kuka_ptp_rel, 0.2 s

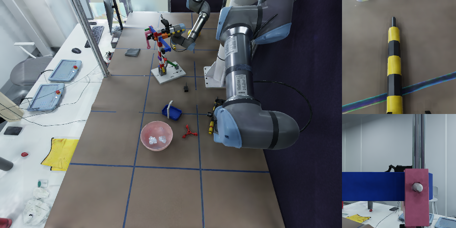R joints 28 -62 80 8 51 23, 596 -132 281, 87 49 1, 49 -87 1, 18. L joints 4 -61 -103 -182 -93 13, 82 443 35, -13 -49 -86, -96 26 0, 44. Camera 360 1117 1016, 3 -58 -82, -100 -4 -2

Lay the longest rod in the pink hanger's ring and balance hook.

R: GRIP(17.8)
L: PTP_REL {A1 -0.15, A2 -0.06, A3 0.03, A4 0.03, A5 -0.15, A6 0.04}
L: GRIP(44.4)
